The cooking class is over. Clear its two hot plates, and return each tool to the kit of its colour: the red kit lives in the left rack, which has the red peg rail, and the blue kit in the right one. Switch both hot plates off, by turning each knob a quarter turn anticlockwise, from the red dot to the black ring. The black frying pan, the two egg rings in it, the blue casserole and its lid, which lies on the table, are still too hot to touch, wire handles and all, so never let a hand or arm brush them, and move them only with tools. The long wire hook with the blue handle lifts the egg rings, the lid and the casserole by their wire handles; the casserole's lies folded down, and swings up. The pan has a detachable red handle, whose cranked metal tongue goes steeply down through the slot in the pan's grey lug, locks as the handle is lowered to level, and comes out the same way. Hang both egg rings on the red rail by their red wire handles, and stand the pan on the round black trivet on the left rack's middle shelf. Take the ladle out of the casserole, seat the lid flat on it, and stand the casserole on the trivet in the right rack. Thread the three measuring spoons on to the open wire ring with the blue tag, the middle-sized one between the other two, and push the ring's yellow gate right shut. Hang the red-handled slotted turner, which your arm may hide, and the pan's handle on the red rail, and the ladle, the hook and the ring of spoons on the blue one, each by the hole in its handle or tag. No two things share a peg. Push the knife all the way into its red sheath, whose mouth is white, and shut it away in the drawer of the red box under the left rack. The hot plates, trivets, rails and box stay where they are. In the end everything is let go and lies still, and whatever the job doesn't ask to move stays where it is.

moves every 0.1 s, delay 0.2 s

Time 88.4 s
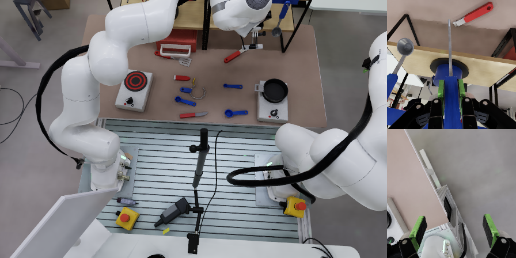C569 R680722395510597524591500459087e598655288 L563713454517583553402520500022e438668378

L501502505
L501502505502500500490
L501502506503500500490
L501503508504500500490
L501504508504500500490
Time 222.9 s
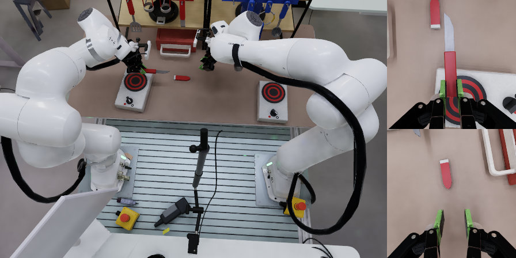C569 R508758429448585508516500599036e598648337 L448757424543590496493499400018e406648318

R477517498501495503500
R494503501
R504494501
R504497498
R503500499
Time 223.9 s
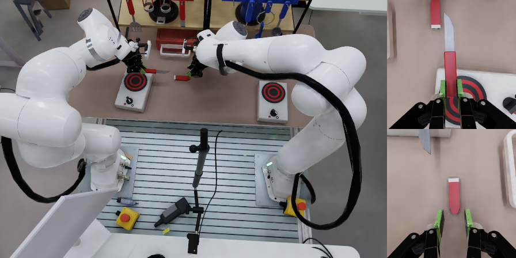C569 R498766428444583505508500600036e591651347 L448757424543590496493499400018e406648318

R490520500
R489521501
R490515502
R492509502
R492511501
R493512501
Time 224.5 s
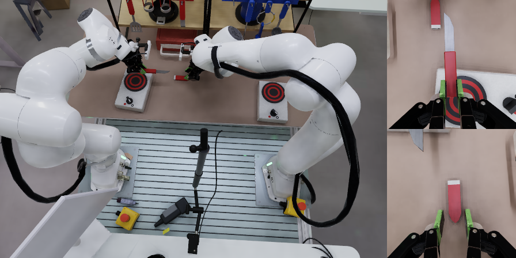C569 R494773428444583504508500600036e588653351 L448757424543590496493499400018e406648318

R495508501
R496505501
R495507501
R495508501
R494508501
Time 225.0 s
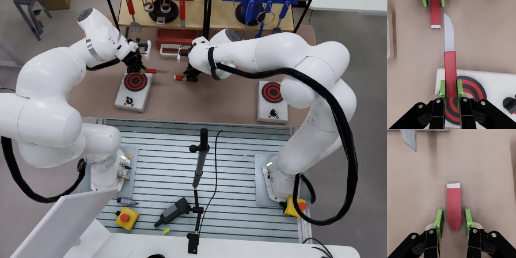C569 R493778428444583504508500600036e585655354 L448757424543590496493499400018e406648318

R496504501
R498502501
hold
hold
hold
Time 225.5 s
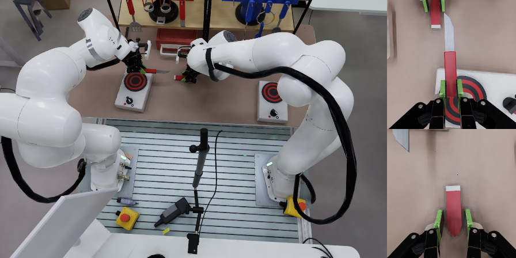C569 R491780429444583504508500600036e584656356 L448757424543590496493499400018e406648318

R499501500500500500464
R499501500500500500464
R499501500500500500468
R500500500500500500477
R500500500500500500478
R500500500500500500478
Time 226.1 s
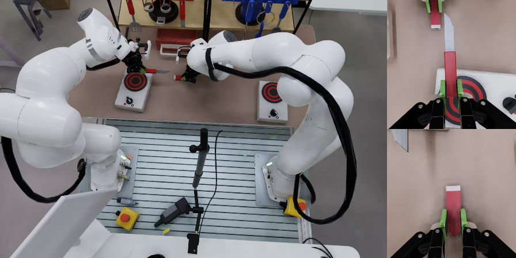C569 R491780429444583505508500600023e585656354 L448757424543590496493499400018e406648318

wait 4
R501485500
R502470499
R503464497
R514475494 L514502499
R523487493 L529505499
R527487492 L539507499
R517487493 L524506501
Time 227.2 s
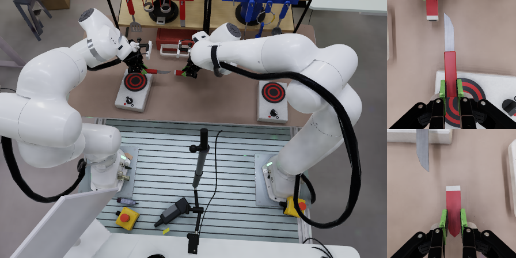C569 R495768428444583505508500600023e590652347 L454757423543590496493499400018e406648319

R520491492 L520502502
R528494491 L524501501
R533490489 L529503501
R529487488 L515503502
R523492490 L502501502
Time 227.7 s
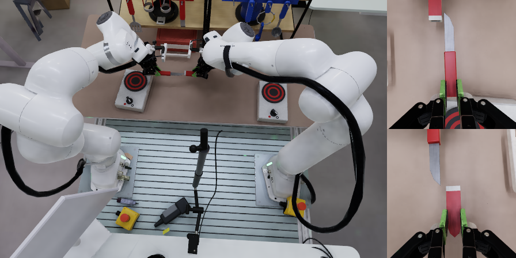C569 R508762423444583505508500600023e597648338 L468759422543590496493499400018e407648321

R522495493
R518494494
R513495495
R503498496
R495500498
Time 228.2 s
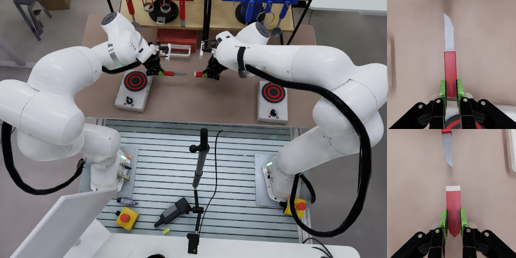C569 R517759420444583505508500600023e603646330 L468759422543590496493499400018e408647323

R491499499
R492500501
R494500501
R494500500
R494500500
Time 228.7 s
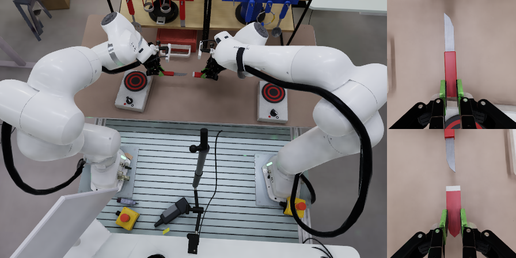C569 R513758419444583504508500600023e602646330 L468759422543590496493499400018e408647323

R497500500
hold
hold
hold
L504499500
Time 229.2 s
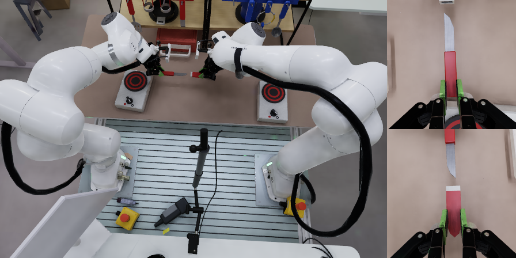C569 R512758419444583504508500600023e602646331 L468759422543590496493499400018e408647323

L508498500
L507498500501501500490
L506499501
L506500501
L506500500
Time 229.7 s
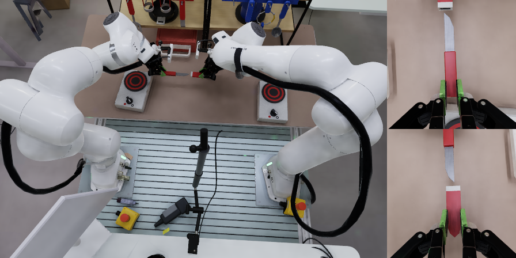C569 R512758419444583505508500600023e602646331 L470759422544590496492500400018e408647323

L506501501
L506501502
L508501503
L506500502
L502500502
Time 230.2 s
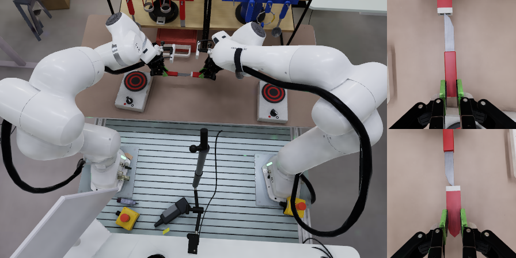C569 R512758419444583505508500600023e602646331 L474759422544590496491500400018e408647323

hold
hold
L507501502
L513502503
L520502502
L519501501
